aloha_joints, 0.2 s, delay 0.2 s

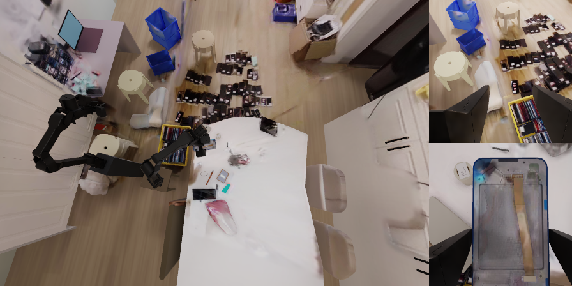R joints -33 106 92 -58 12 32, 332 -485 146, 15 -34 -93, -92 -40 -1, 70. L joints -3 73 75 -42 0 2, 368 209 280, 77 -3 -64, -7 -100 -3, 44. Camera 110 -617 1182, 24 6 -97, 28 -96 1
[-0.059, 1.273, 1.311, -0.734, -0.008, 0.031, 0.51, -0.575, 1.843, 1.612, -1.016, 0.204, 0.550, 0.82]

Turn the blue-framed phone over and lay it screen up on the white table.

[-0.239, 1.476, 1.378, -0.478, -0.010, 0.289, 0.52, -0.575, 1.843, 1.612, -1.016, 0.204, 0.550, 0.69]
